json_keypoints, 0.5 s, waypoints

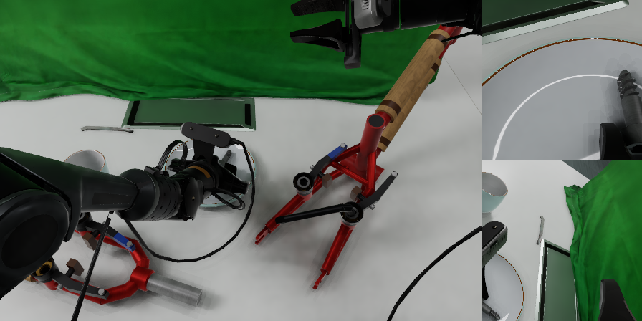R 503 -54 305, 27 90 -35, 81 -1 59, 34. L 474 57 17, 75 -28 -60, -36 -93 0, 32. Camera 33 40 536, 67 -3 -75, 0 -100 3
{"right": {"points": [470.1, -161.5, 346.6, 481.1, -53.7, 288.5, 524.6, -54.4, 320.5]}, "left": {"points": [384.3, 91.1, 88.8, 465.2, 32.7, 17.2, 483.8, 81.6, 17.5]}}

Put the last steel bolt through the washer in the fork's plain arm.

{"left": {"points": [386.7, 90.9, 89.9, 471.4, 42.6, 18.4, 482.4, 71.2, 18.5]}}
